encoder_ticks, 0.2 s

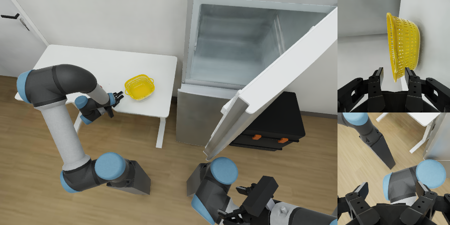R joints -120 -169 109 -58 -90 18, -125 -197 541, 23 40 -89, 69 -71 -14, 85. L joints -161 -43 114 -59 -210 -75, 533 356 85, 75 -65 -11, -3 13 -99, 39. Camera -140 -18 1116, 47 2 -88, 4 -100 -1
680,124,3290,1392,1024,2249,85,222,1562,3345,1380,-346,1199,39

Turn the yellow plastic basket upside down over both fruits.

680,124,3290,1392,1024,2249,85,189,1573,3341,1355,-378,1136,34
